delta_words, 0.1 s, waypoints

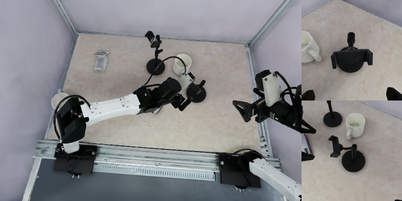R 339 533 223, -38 63 67, 87 -1 50, 91. L 156 690 316, 69 56 45, 58 -5 -82, 91. Camera 883, 1 93 37, 100 -1 0

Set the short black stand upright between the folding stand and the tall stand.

R left 2 down 5 near 2 tipnear 1 ccw 1 open 1 L right 2 up 6 away 4 tipaway 2 ccw 1 tipright 1 open 1
